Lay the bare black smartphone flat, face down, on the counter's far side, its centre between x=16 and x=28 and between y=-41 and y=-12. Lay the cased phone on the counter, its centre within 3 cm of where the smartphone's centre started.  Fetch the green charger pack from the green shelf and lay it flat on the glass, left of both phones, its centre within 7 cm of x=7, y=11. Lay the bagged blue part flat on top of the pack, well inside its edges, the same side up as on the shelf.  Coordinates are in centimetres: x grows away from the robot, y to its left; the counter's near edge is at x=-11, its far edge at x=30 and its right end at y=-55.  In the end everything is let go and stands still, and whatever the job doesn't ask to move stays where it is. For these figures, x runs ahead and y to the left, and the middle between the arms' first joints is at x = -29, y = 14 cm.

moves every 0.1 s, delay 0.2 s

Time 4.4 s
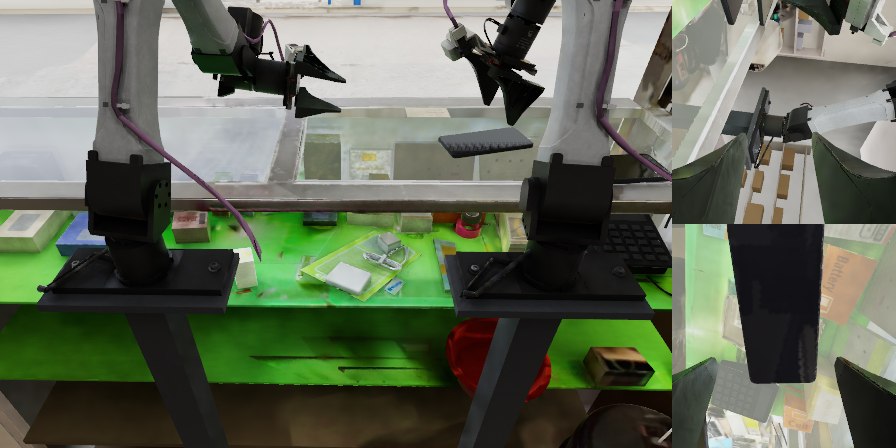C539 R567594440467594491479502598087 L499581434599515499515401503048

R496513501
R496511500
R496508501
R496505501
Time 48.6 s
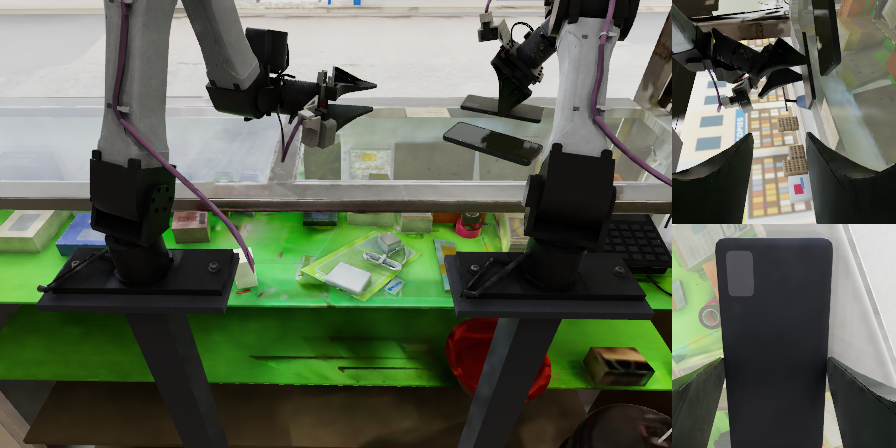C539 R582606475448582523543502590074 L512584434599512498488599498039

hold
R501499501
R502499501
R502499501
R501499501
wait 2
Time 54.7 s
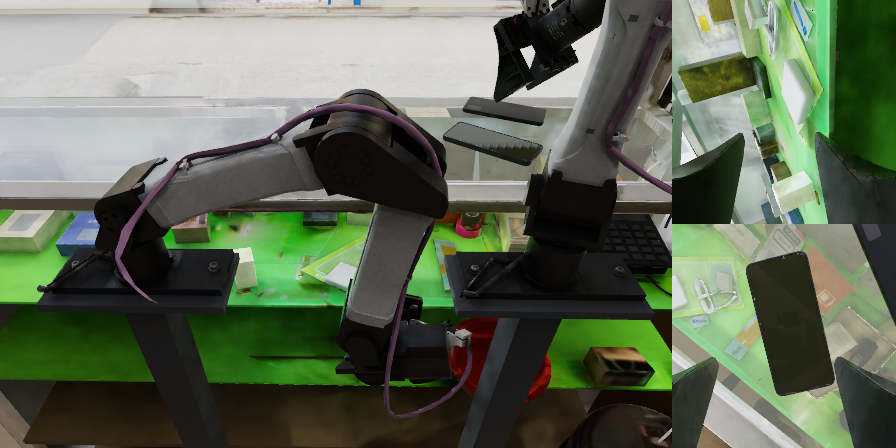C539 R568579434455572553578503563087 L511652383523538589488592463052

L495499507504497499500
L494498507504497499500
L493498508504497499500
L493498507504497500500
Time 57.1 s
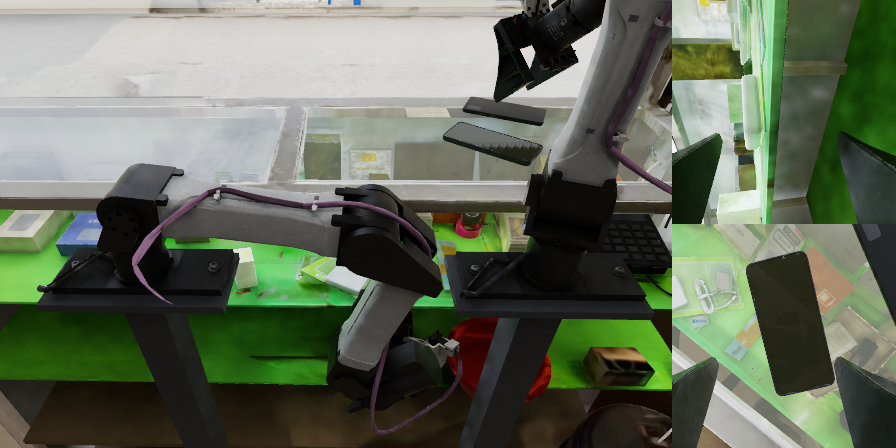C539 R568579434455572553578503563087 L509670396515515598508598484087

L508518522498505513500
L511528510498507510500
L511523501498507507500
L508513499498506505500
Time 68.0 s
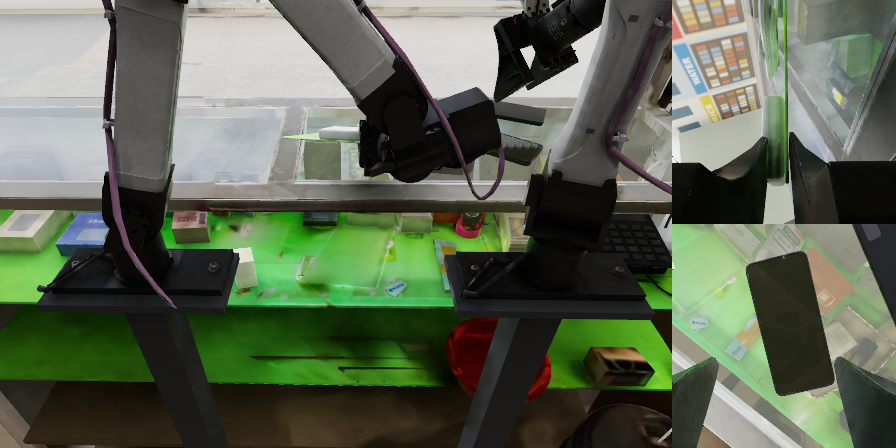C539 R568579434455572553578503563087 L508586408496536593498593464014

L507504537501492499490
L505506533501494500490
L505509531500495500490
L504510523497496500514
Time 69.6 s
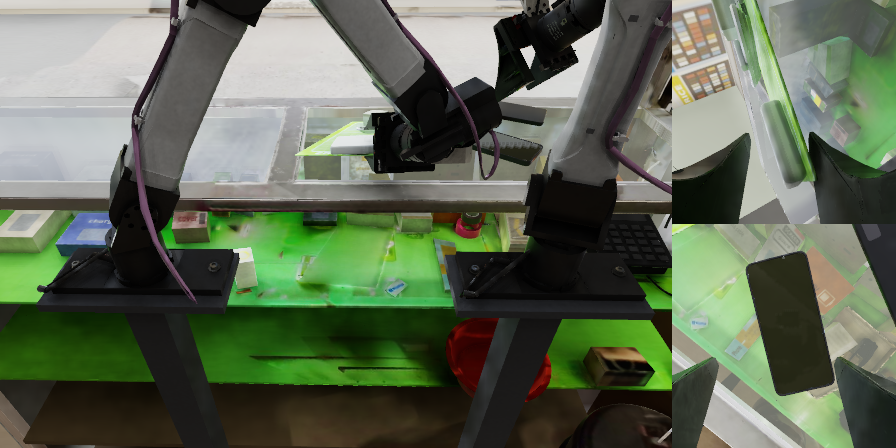C539 R568579434455572553578502563087 L511599423485548586502587452043

L503509505495498496500
L503507505496499496500
L503506505497499496500
L502506505497498497500
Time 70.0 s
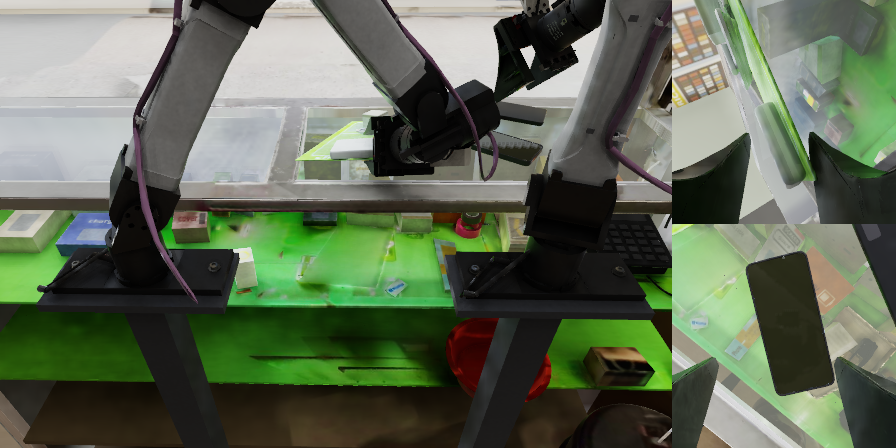C539 R568579434455572553578502563087 L511601423485551585503586449043

L501505505497498497500
L501504504497499498500
L502502502
L502501501
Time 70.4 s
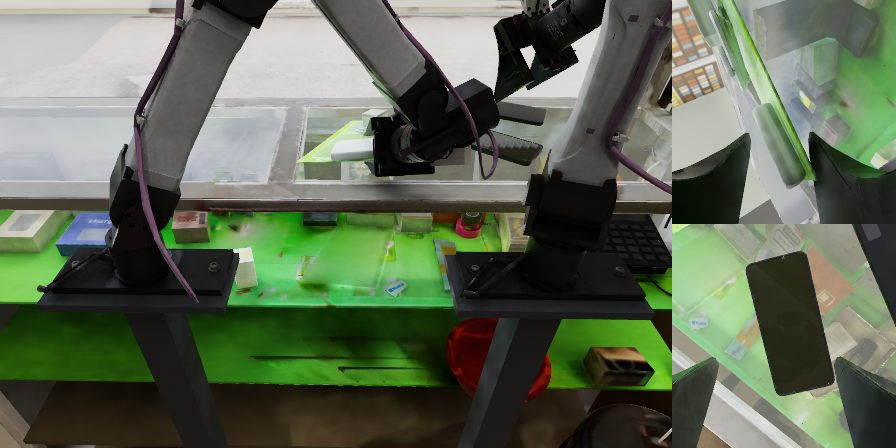C539 R568579434455572553578502563087 L511601424485552584505585448043

hold
hold
hold
hold
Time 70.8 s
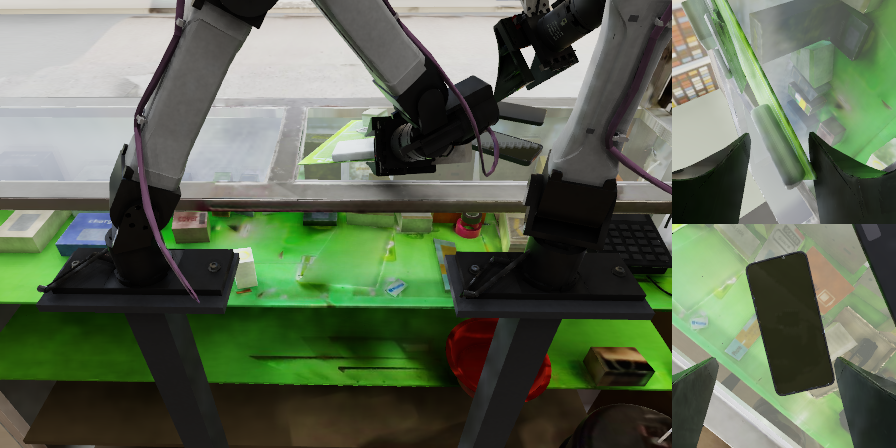C539 R568579434455572553578502563087 L511602424486554583506584446043

hold
L501500492
L502500484499499500500
L505500477
L510499473500500497500
L512499470500501496500
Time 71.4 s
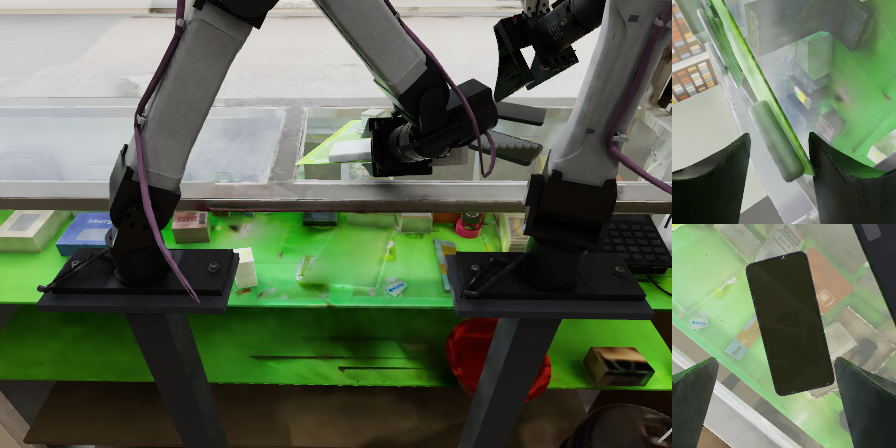C539 R568579434455572553578502563087 L510602422483555582505583445043

L510499471500501496500
L509500471499500496500
L509500471499500496500
L505492477499499491500
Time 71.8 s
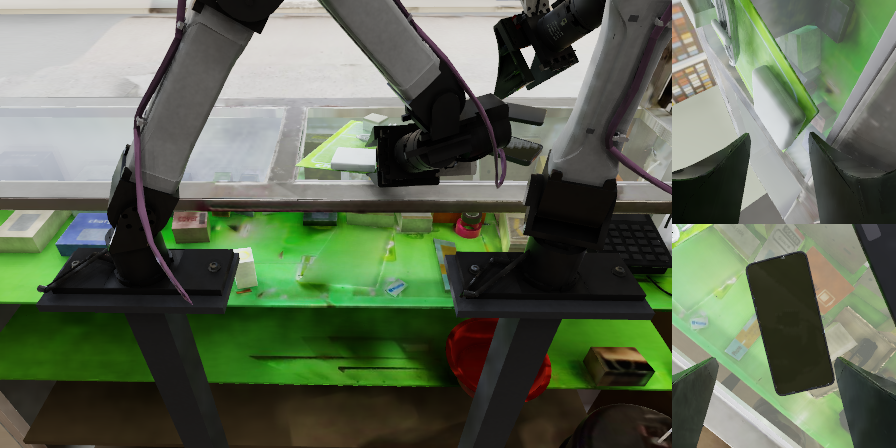C539 R568579434455572553578502563087 L511602413483557581504582443043

L499486483498497488500
L492480487498496483500
L487475486498496478500
L486481474500498477526
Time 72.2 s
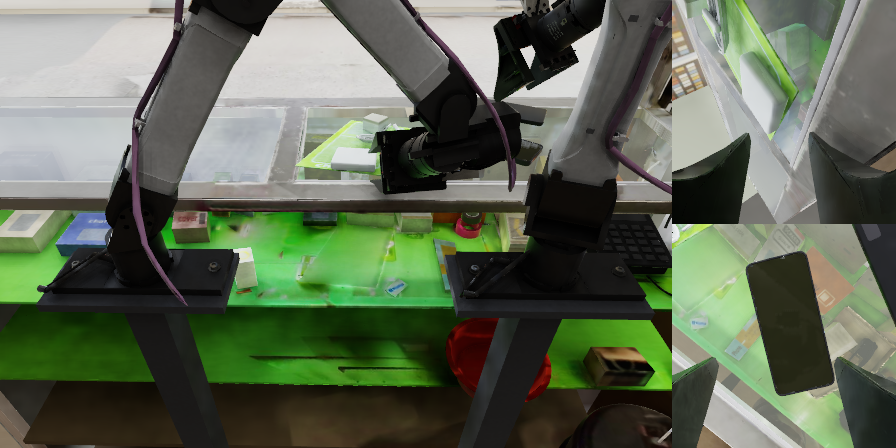C539 R568579434455572553578502563087 L512600408486559579512581442043

L487490462502500478526
L491498463502502483515
L491505462504502484500
L490509462505501483500
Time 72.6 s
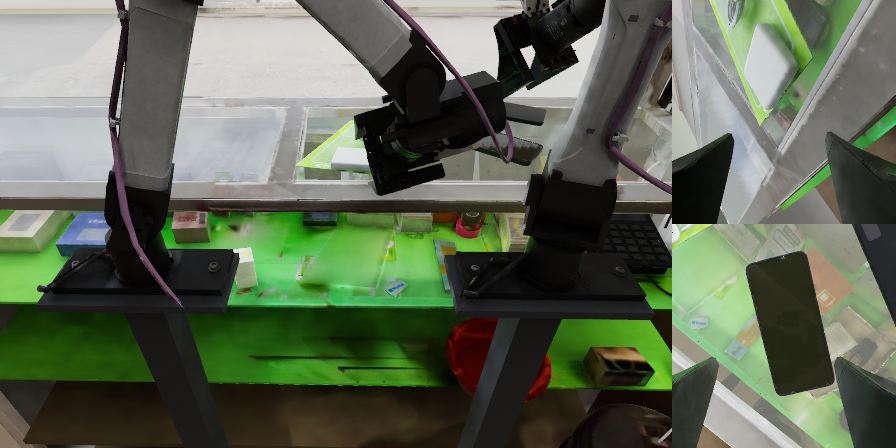C539 R568579434455572553578502563087 L509595400498560580530577443069

L488510461507502484500
L487516467507500482500
L485521474508498480500
L484520481507497482500
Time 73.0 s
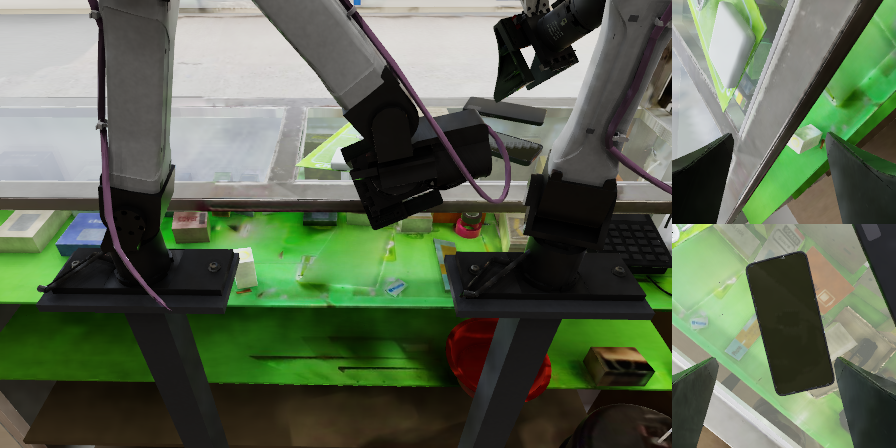C539 R568579434455572553578502563087 L508601388511556582540573445069

L484525485507497483500
L485532489507496483500
L482533491507497487500
L481535495507496488500
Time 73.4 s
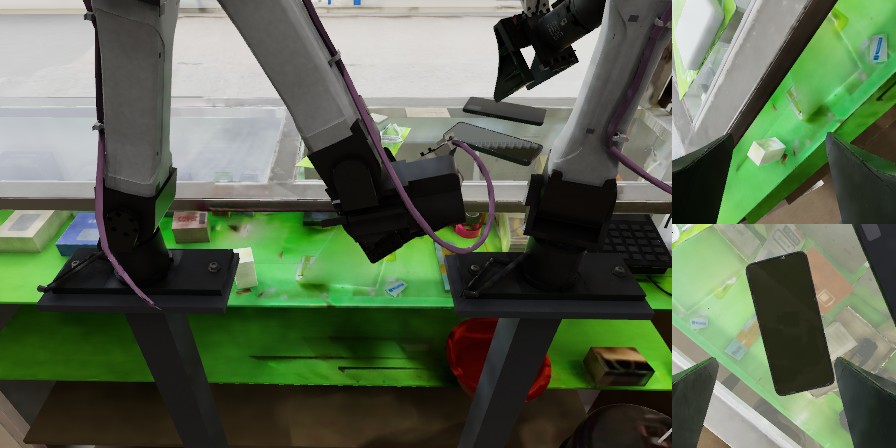C539 R568579434455572553578502563087 L507610382521549585558563449069

L485535498508496486500
L484534500508496488500
L482535503508495490500
L486534505507494488500
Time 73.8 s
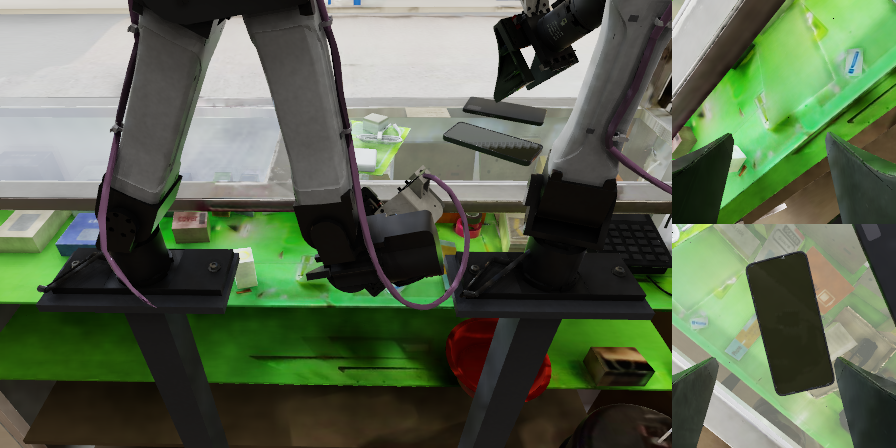C539 R568579434455572553578502563087 L506623381525542588571554454069

L487532506507495489500
L490531507507494488500
L494532508507494487500
L497526508506494488500
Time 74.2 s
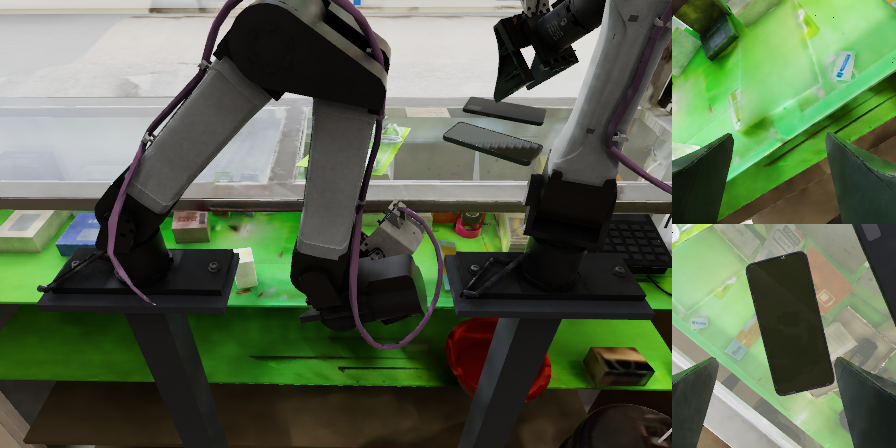C539 R568579434455572553578502563087 L505637382526534590581543461069

L498526508506494489500
L500528509507494489500
L499534509507494489500
L493522508506495495500
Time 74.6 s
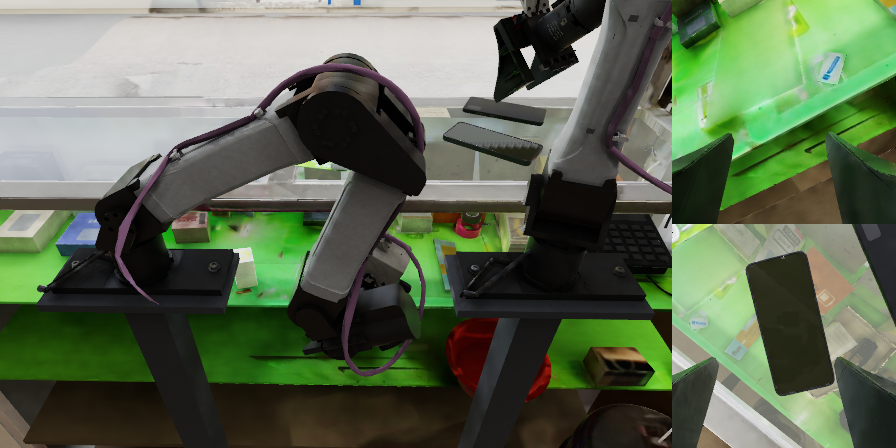C539 R568579434455572553578502563087 L508649384527527593589529466069

L498518510506494493500
L509519512507492488500
L507519511506493490500
L506508512506493494500
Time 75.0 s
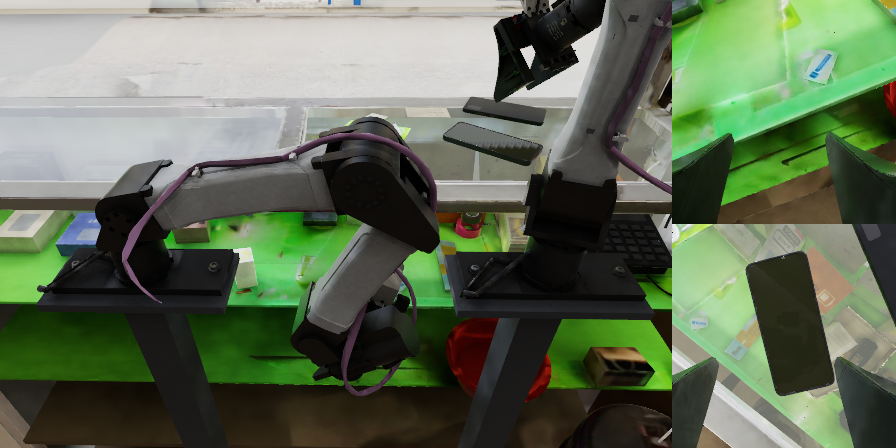C539 R568579434455572553578502563087 L512659386525520595595516472069

L510496512506493495500
L514491512505493495500
L509492510504494498500
L500495507504496501500
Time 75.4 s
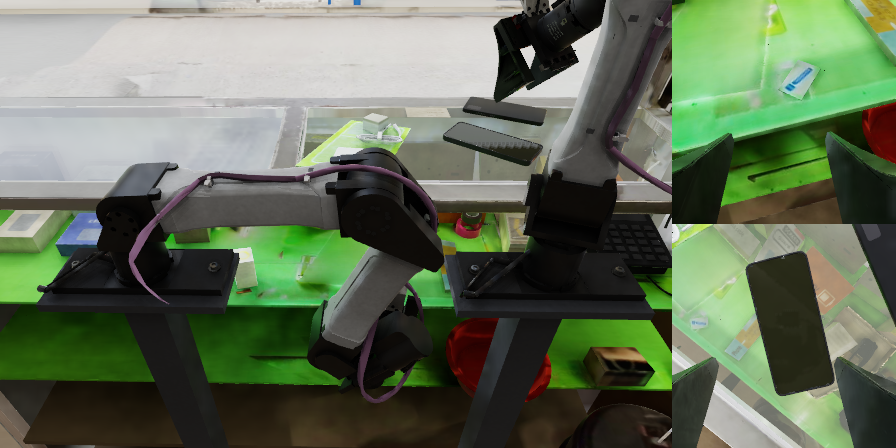C539 R568579434455572553578502563087 L519661389521514597598504478069

L499496506503497502500
L497498506503498504500
L498498507502498504500
L498499507502498504500
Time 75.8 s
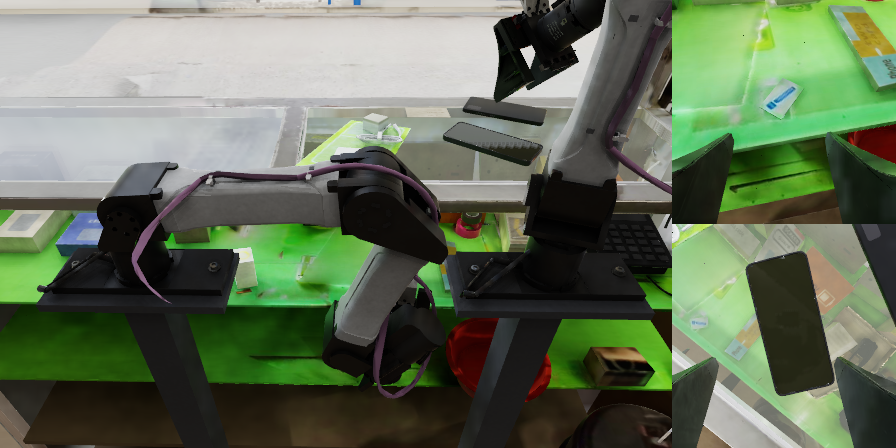C539 R568579434455572553578502563087 L522660391519511598598500481069

L498499506502498504500
L499499505502498503500
L499499505502498503500
L496499504502499503500
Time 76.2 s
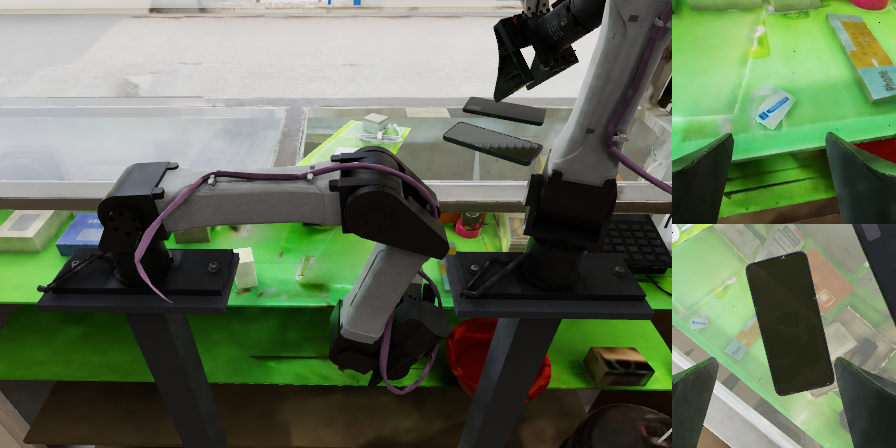C539 R568579434455572553578502563087 L524660393517510598599499483069

L493500502501499504500
L491501501501499506500
L492500500501499505500
L494499500
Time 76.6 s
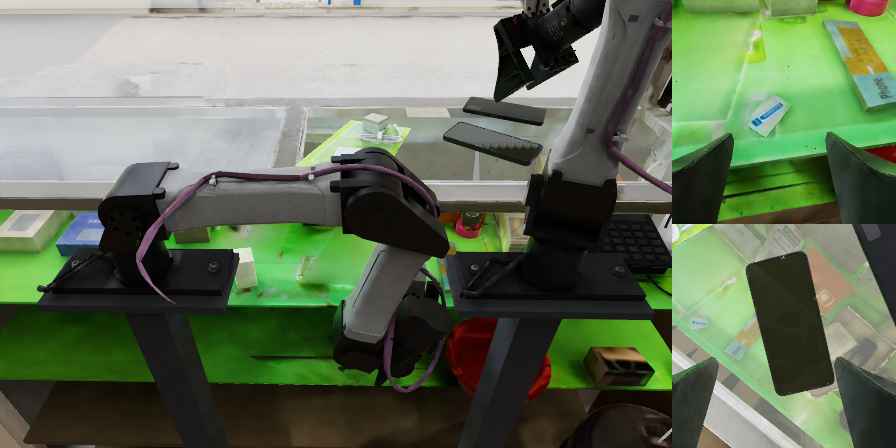C539 R568579434455572553578502563087 L525660394516510598599500483069

L494499500
L494499500
L494499500
L495499500
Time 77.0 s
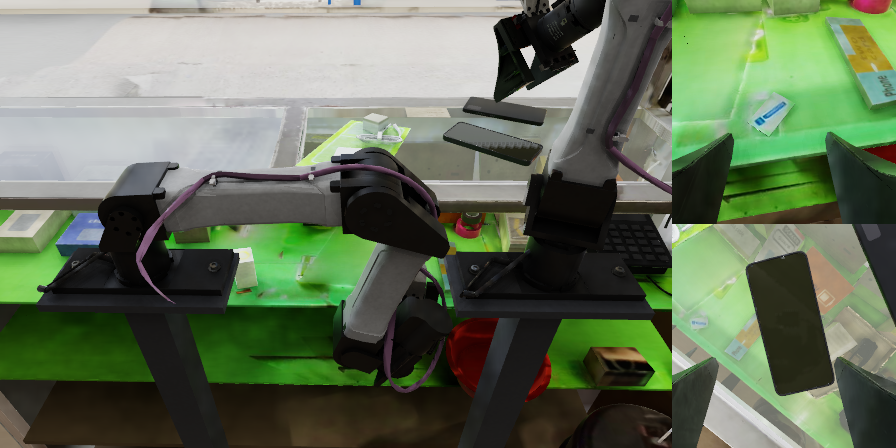C539 R568579434455572553578502563087 L525660394516510598599500484069

L496499500
hold
hold
hold
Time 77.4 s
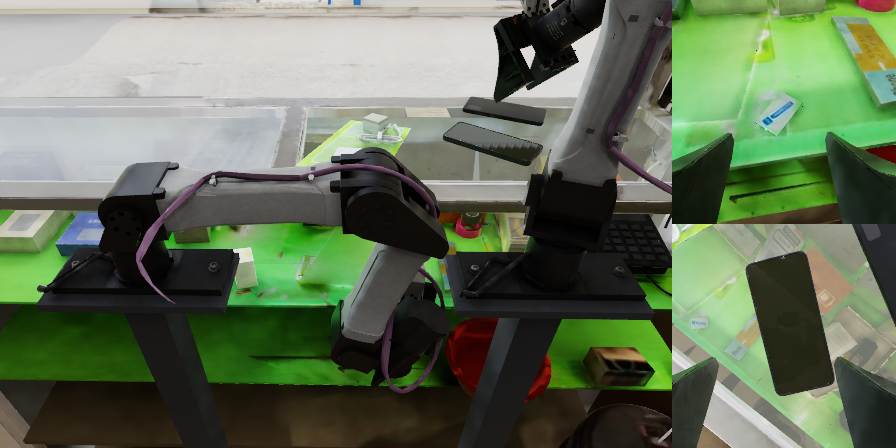C539 R568579434455572553578502563087 L523660394515509598599503485069

L502499499
L502499499
L502499499
L502499499
L502499499
L502499499
L502499499
L503500507501498499500
L503501514502495498500
L503504521503491499500
L498511527503489502500
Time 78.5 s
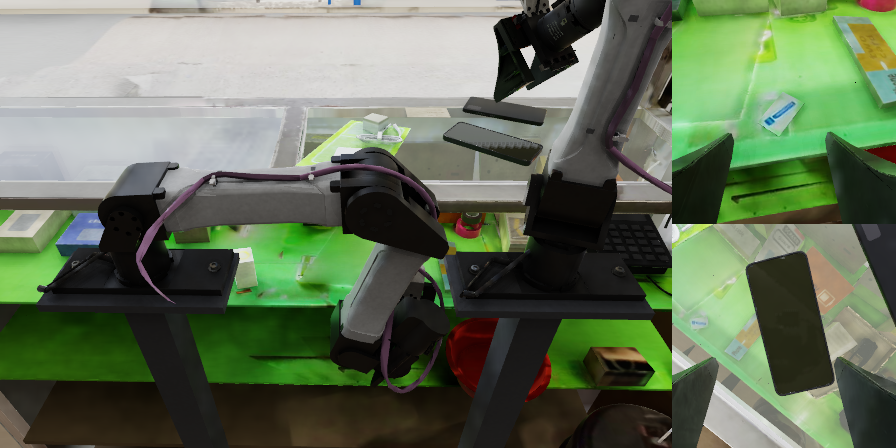C539 R568579434455572553578502563087 L524659395515509599599501485069

L493514526503489504500
L492513523503490505500
L493510515502493504500
L494510513501494505500
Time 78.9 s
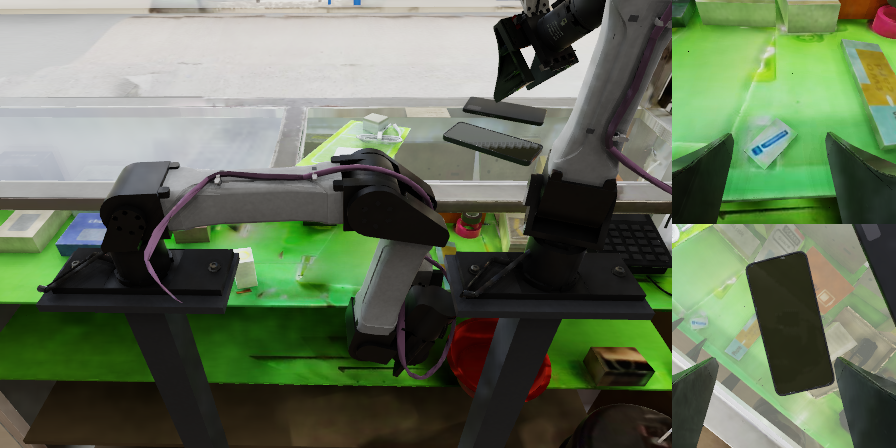C539 R568579434455572553578502563087 L526660403503505600600498497069

L495510512501494504500
L495510511501496503500
L493512507500497503500
L492515504500499504500
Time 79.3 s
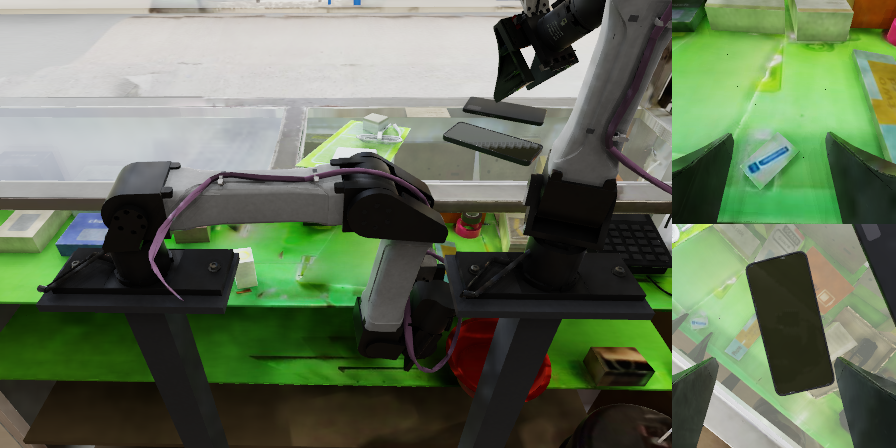C539 R568579434455572553578502563087 L527660407497503600600498503069

L495515503
L495516503
L494516502500499503500
L495513503
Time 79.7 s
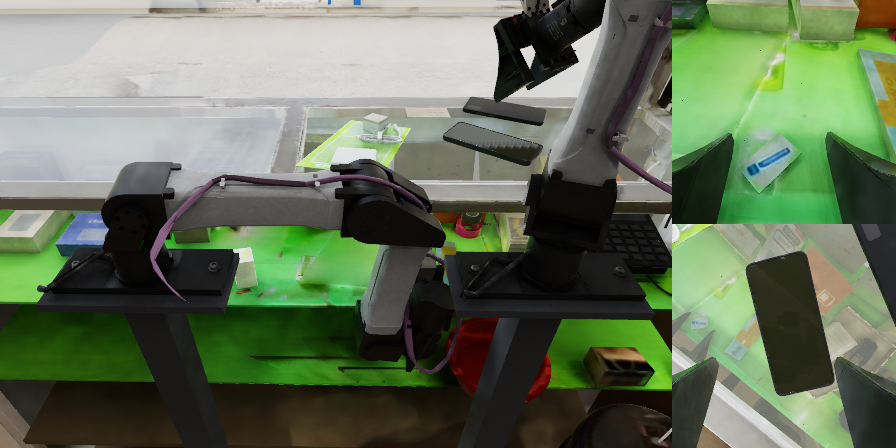C539 R568579434455572553578502563087 L526663407497503600600500503069

L495510503
L495507502
L495506502
L495506502499500502495
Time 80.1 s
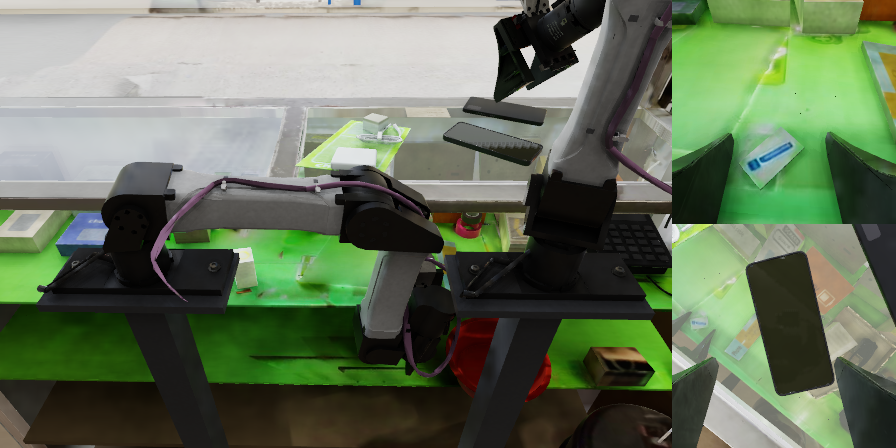C539 R568579434455572553578502563087 L526664407496503600600501504069

L495506502499500502495
L496505502500500501493
L495504502500500501493
L495505502499500503493
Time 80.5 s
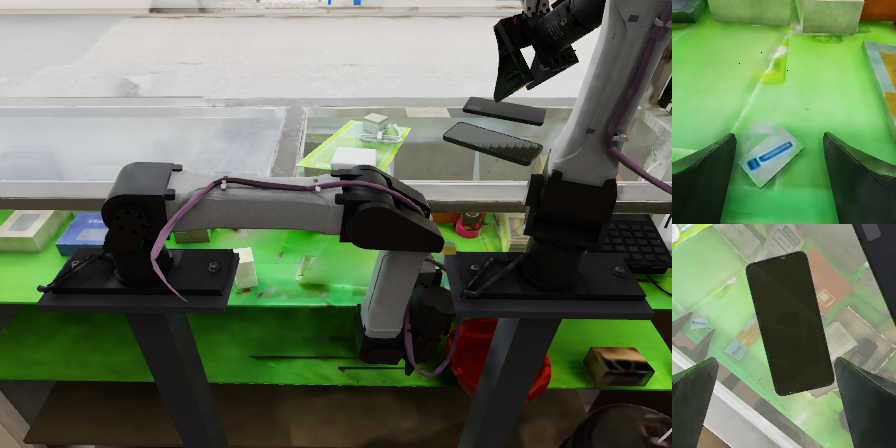C539 R568579434455572553578502563087 L526664407496503600600500504064

L494507502499500503493
L496504502500500500493
L496504502500501501493
L497505501499501503493
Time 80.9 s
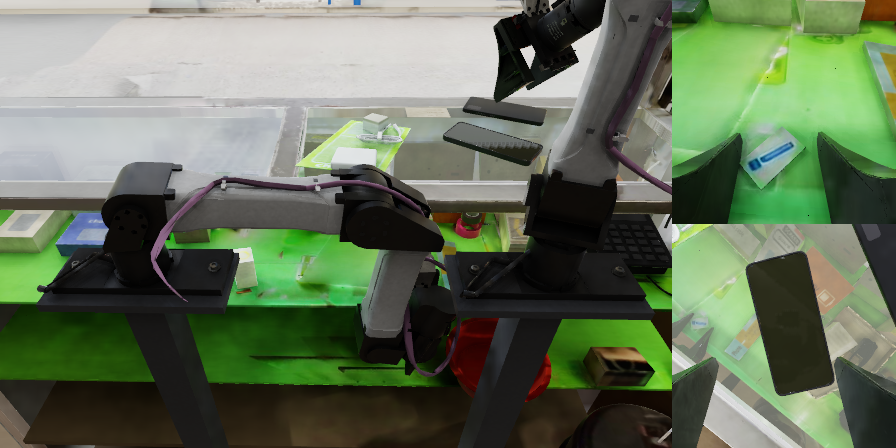C539 R568579434455572553578502563087 L525664407495503600600500505053

L499504499499501503493
L500503499499501501493
L499504499500501501493
L499504499499502501495
